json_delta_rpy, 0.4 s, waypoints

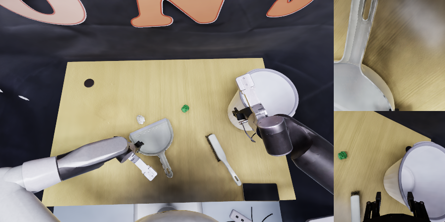R 435 -290 324, 60 -11 -79, 25 -91 32, 51. L 335 144 47, 13 -11 -99, -70 69 -17, 2. Camera 187 4 982, 35 -1 -94, -3 -100 0

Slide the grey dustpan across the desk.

{"right": {"position": {"x": 1.3, "y": 1.6, "z": 5.8}, "rotation": {"roll": 0.1, "pitch": -0.6, "yaw": 0.1}, "grip": 0.75}, "left": {"position": {"x": -2.4, "y": -2.8, "z": -6.8}, "rotation": {"roll": -0.3, "pitch": 0.1, "yaw": 1.4}, "grip": 0.00}}
